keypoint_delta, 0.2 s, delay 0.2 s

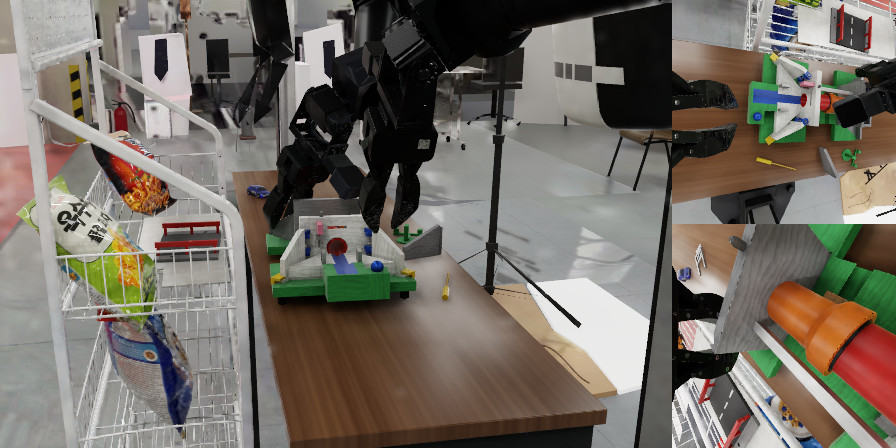R -104 375 1264, -37 85 37, -74 -3 -67, 26. L 66 276 929, -8 91 41, 98 0 19, 19. Camera 438, 0 29 96, 100 0 0

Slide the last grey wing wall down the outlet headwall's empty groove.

R513429503509505498502507483 L500500500500500500500500500
